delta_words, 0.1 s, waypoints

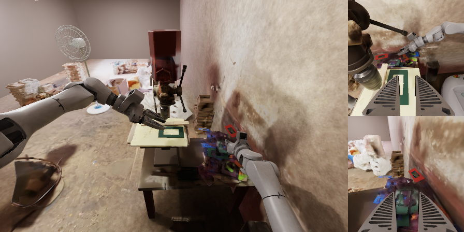R 364 609 652, 18 48 86, 98 0 -20, 58. L -57 408 560, 81 58 8, 2 12 -99, 41. Base. Camera 511, 0 54 84, 100 0 0

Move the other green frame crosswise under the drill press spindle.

R down 1 near 1 tipnear 1 open 2 L left 1 up 1 near 1 ccw 1 open 1 B499500499
